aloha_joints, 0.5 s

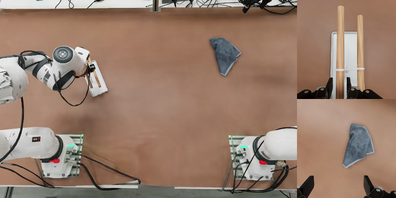R joints 1 4 7 -95 6 99 -13, 573 -419 404, -2 11 -99, 34 -93 -10, 89. L joints 7 -13 -29 -162 14 160 -61, 398 394 129, 27 12 -96, 42 -91 0, 28. Camera -54 27 1029, 32 2 -95, 1 -100 -1
[0.126, -0.226, -0.504, -2.821, 0.252, 2.791, -1.067, 0.32, 0.012, 0.069, 0.129, -1.665, 0.106, 1.724, -0.232, 1.00]

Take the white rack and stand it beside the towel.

[0.105, -0.248, -0.490, -2.817, 0.217, 2.760, -1.041, 0.00, 0.012, 0.064, 0.129, -1.670, 0.105, 1.724, -0.232, 1.00]
